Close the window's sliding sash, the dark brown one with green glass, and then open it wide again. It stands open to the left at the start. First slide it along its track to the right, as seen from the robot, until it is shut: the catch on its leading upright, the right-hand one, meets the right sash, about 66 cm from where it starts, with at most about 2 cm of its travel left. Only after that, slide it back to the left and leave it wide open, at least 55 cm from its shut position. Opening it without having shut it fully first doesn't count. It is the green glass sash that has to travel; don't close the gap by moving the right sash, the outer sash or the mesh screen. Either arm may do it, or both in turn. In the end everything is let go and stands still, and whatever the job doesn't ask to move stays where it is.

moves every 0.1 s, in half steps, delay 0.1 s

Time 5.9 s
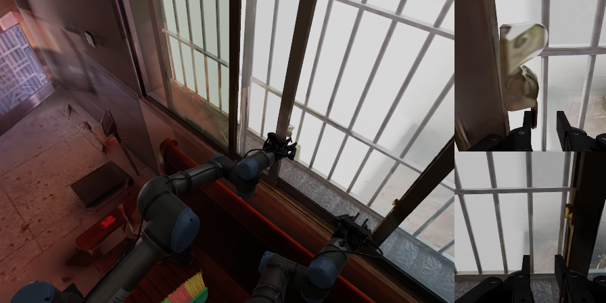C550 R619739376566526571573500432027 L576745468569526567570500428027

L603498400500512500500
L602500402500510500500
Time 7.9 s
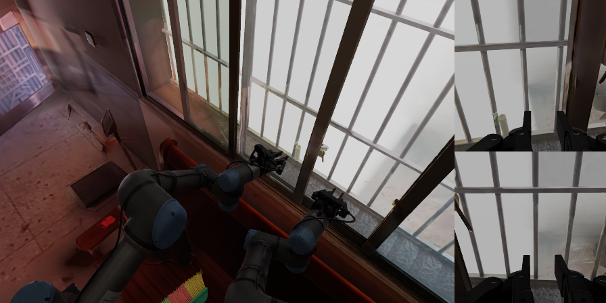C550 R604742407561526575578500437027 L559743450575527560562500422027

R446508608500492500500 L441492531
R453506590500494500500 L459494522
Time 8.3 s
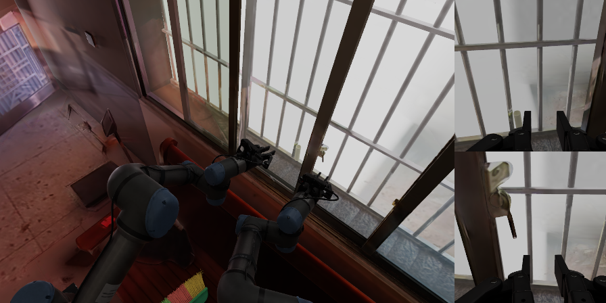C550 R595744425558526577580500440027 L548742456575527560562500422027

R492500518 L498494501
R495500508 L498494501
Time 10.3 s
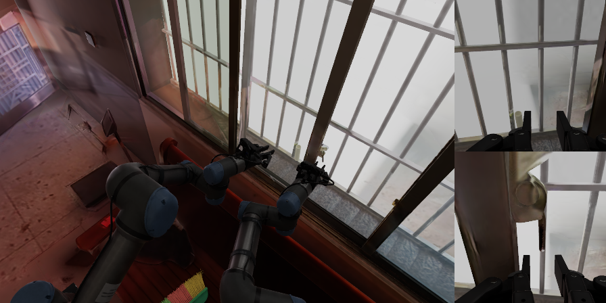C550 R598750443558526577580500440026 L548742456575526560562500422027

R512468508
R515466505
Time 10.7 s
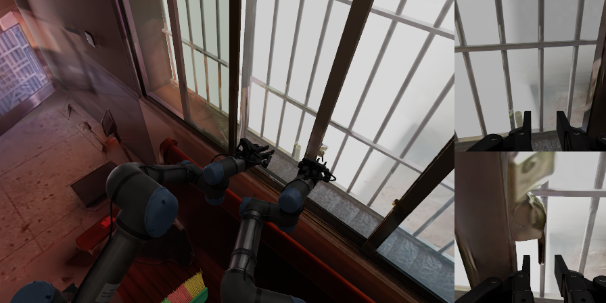C550 R599747445557527577580500440026 L548742456575526560562500422027

R545490460
R561492447502504499500
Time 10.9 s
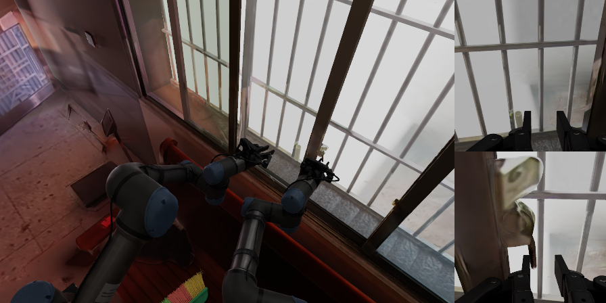C550 R601746443557527578581500441027 L548742456575526560562500422027

R588494422502508499493
R601494411502510499493
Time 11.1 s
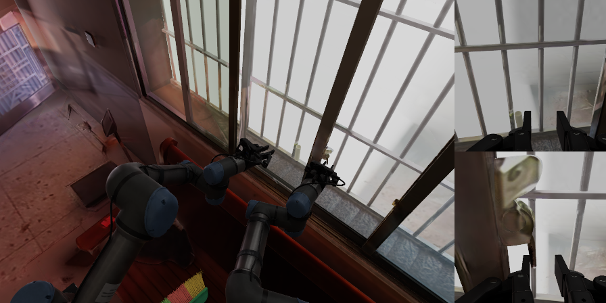C550 R607746438558527577580500440027 L548742456575526560562500422027

R609494402500508500490
R612496401500508500500
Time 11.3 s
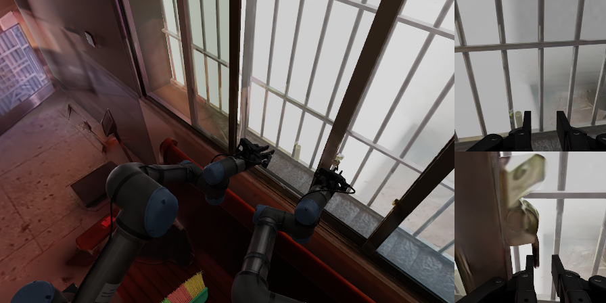C550 R615746430560526576578500438020 L548742456575526560562500422027

R609496402500508500494
R609498402500510500500
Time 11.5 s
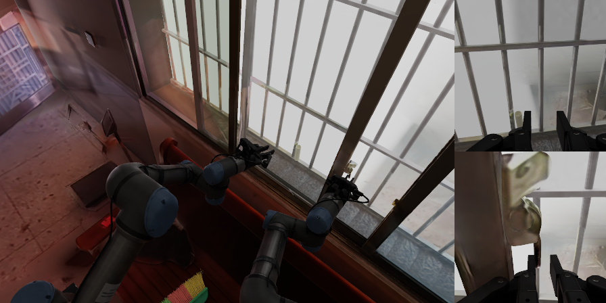C550 R625747421561527574577500436017 L548742456575526560562500422027

R601498409500508500494
R592498415499508498500
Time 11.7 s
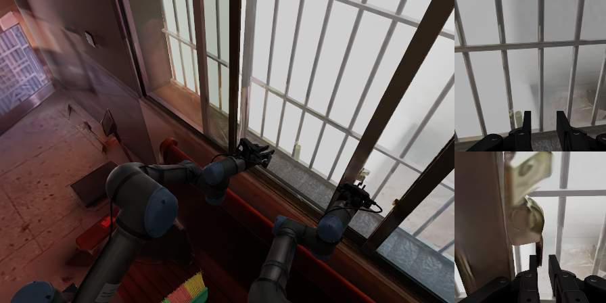C550 R634747413563527573575500434014 L548742456575526560562500422027

R570496436
R556494449
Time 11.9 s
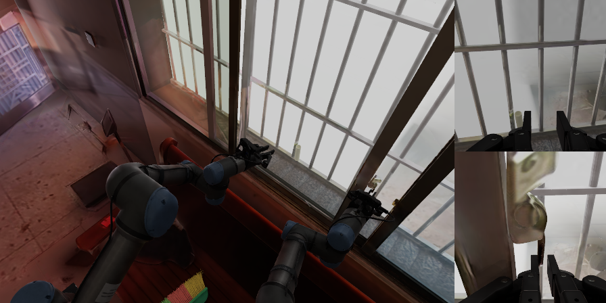C550 R642748406565527571574500433011 L548742456575526560562500422027

R539492466
R530492472
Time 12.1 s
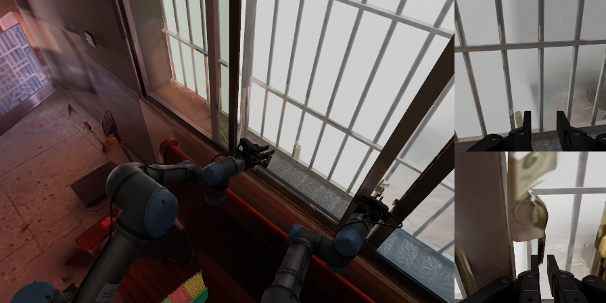C550 R646748402565527571574500432011 L548742456575526560562500422027

R525492476
R522492479
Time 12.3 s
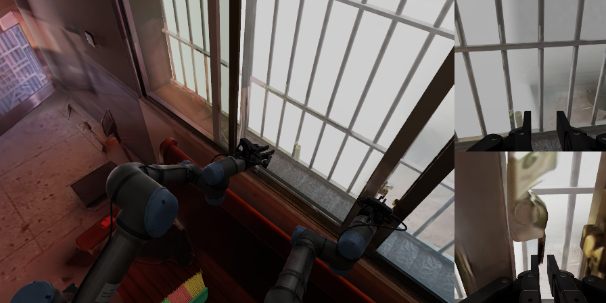C550 R648748400565527571574500432011 L548742456575526560562500422027

R516490486
R510490492
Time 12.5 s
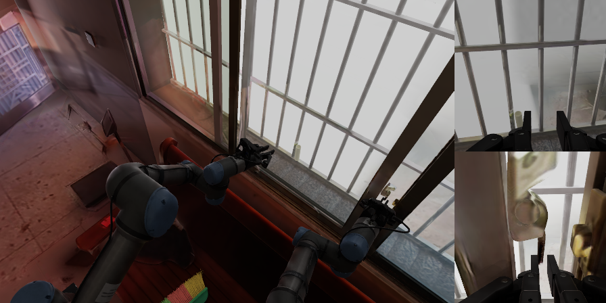C550 R650748399565527571574500432011 L548742456575526560562500422027

R505490496
R505490496
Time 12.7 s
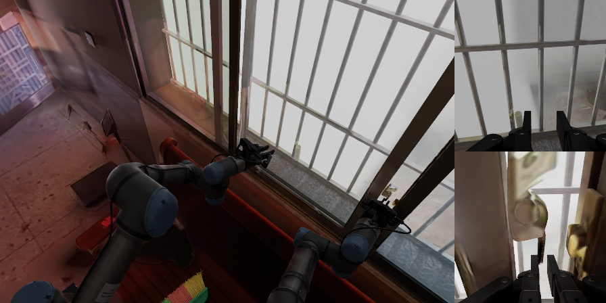C550 R650748398565527571574500432011 L548742456575526560562500422027

R505490496
R505490496
R503490497
R504492499
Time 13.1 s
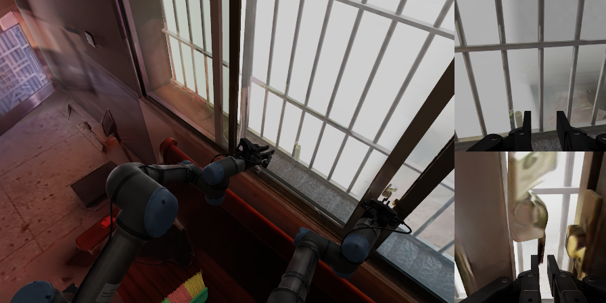C550 R650748398565527571574500432011 L548742456575526560562500422027

R502494499
hold
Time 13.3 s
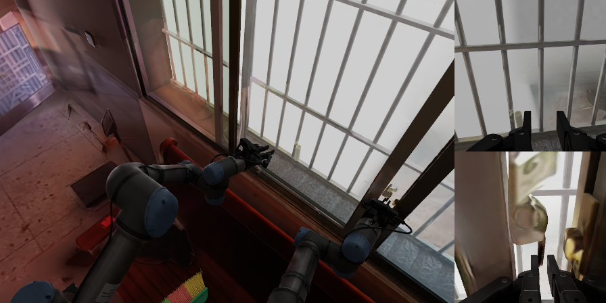C550 R651747398565526571574500432011 L548742456575526560562500422027

hold
hold
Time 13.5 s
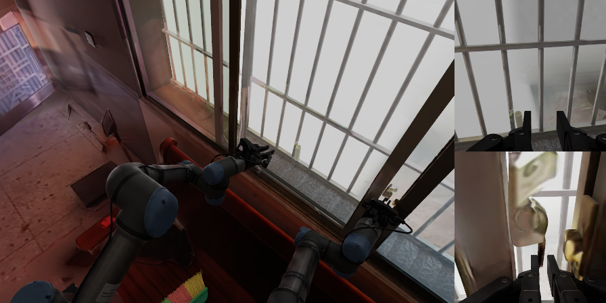C550 R651747398565526571574500432011 L548742456575526560562500422027

R494500507
R486500514
R465500532501498502500
R444500551501496502500
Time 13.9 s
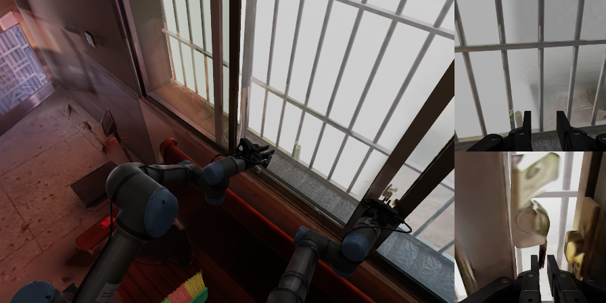C550 R650746398566526570573499432011 L548742456575526560562500422027

R416500578501492502500
R398498593500490500500
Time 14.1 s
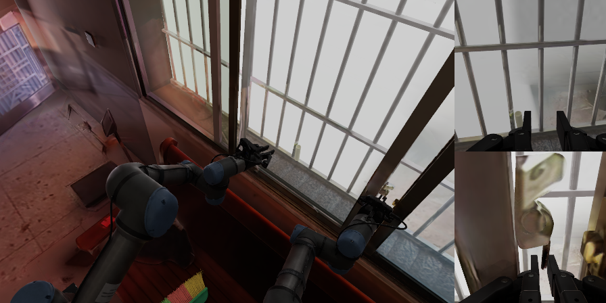C550 R646746402565526571574500432011 L548742456575526560562500422027

R391500603500488500500
R389502603500488500500
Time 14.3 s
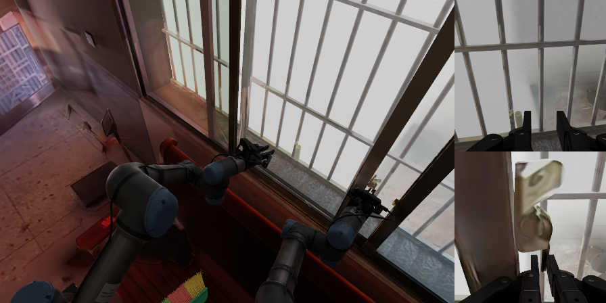C550 R637745410563526573575500434011 L548742456575526560562500422027

R387504604500488500500
R387504602500490500500
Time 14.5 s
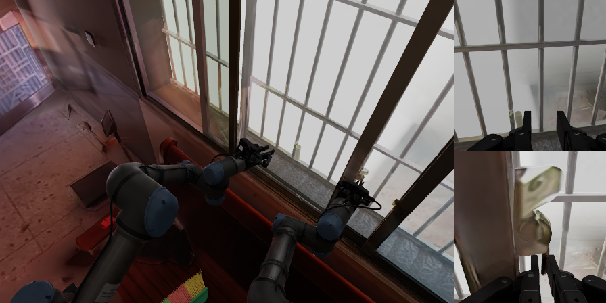C550 R628745419561526575577500437011 L548742456575526560562500422027

R390504599500490500500
R391504598499490503500
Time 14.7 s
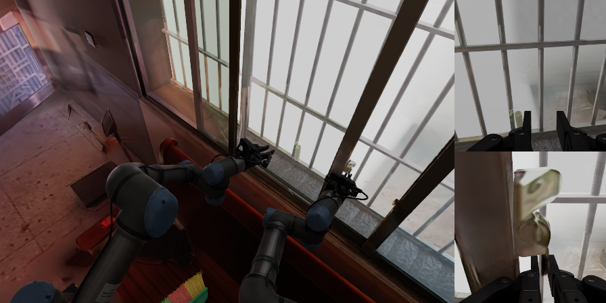C550 R619744428559525576579500439011 L548742456575526560562500422027

R407504584499490503500
R420506571498492501500
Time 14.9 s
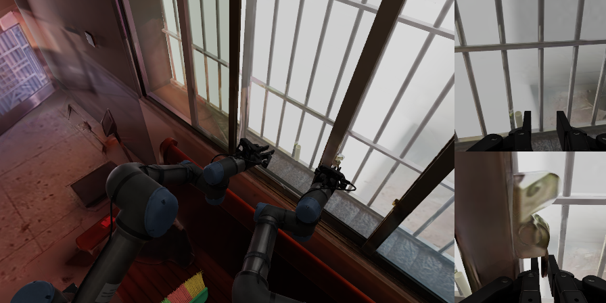C550 R610743436557526578581500441011 L548742456575526560562500422027

R445508546
R462512531500496500500
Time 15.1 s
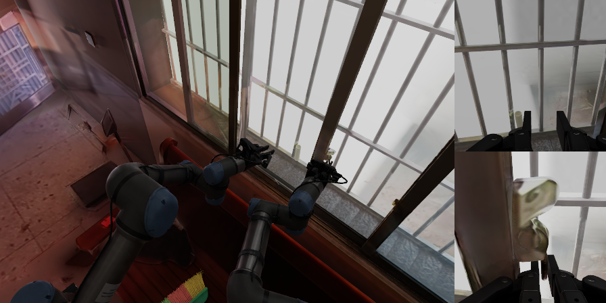C550 R604743442555526579582500443011 L548742456575526560562500422027

R469510509
R472510493
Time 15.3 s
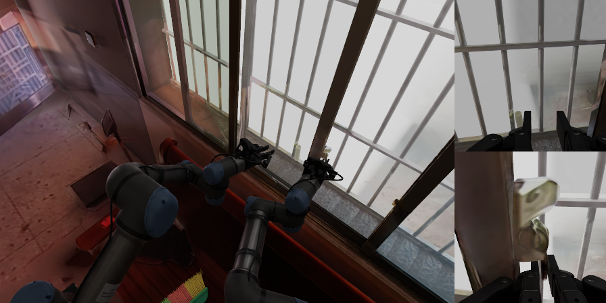C550 R602743444555525580582500443011 L548742456575526560562500422027

R459506470
R450494457
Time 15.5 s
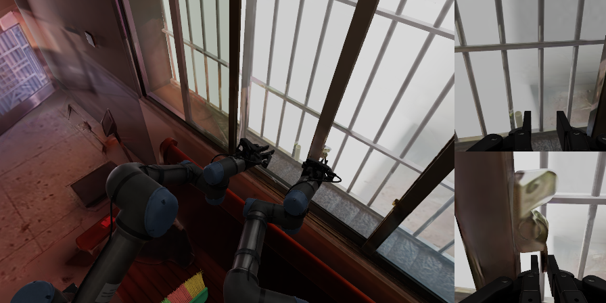C550 R600744442555526580582500443011 L548742456575526560562500422027

R459490441
R479492431
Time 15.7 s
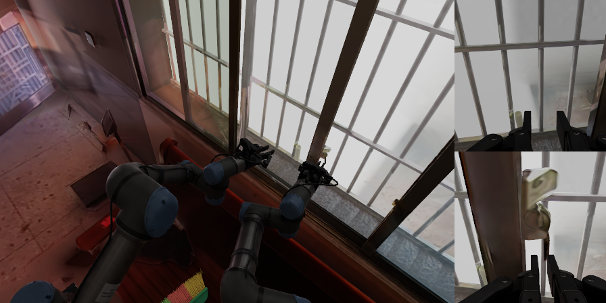C550 R596743437554526580583500444011 L548742456575526560562500422027

R509496416498500501516 L507500495
R530498403498500501516 L515500490
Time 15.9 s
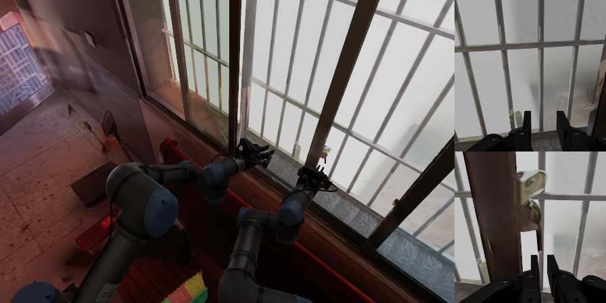C550 R595742431554526580583500444011 L548742456575526560562500422027

R548496384500498500531 L538502475
R554496371500498500519 L557506464
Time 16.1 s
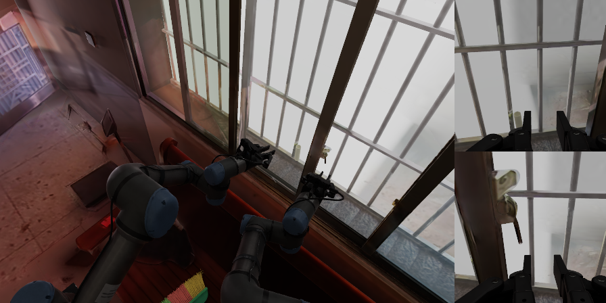C550 R598742421555526580582500443026 L549741455575526560562500422027

R558496359500498500532 L583510448
R560494358500500500519 L598512438
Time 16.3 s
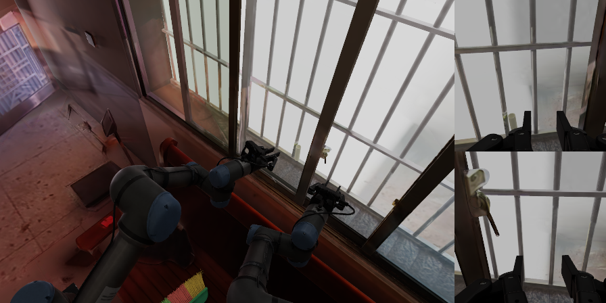C550 R604741409554526580583500444042 L555741451575526560562500422027

R556496364500500500531 L612512428
R556496368498500501517 L613512426
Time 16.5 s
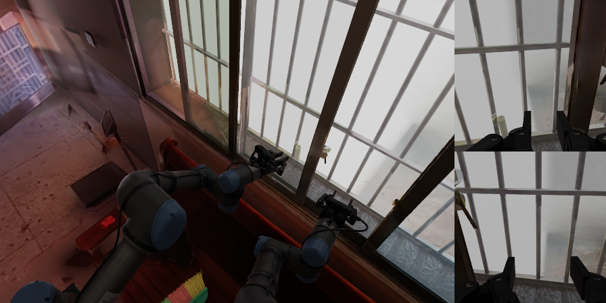C550 R610740396554526580583500444059 L564742445575526560562500422027

R546498389498498501523 L614512428499502498500
R538498407500498500511 L610512429
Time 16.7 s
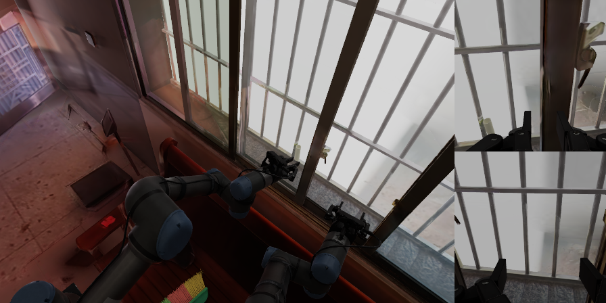C550 R615740384555526580583500444074 L574742439576526560562500422027

R523500440500500500512 L593512440
R515502460 L577510448
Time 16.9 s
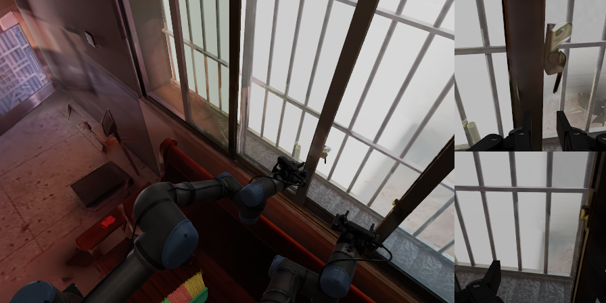C550 R618740376554526580583500444084 L584743433576525560562500421027

R503502486 L549510467
R500504494 L536508476
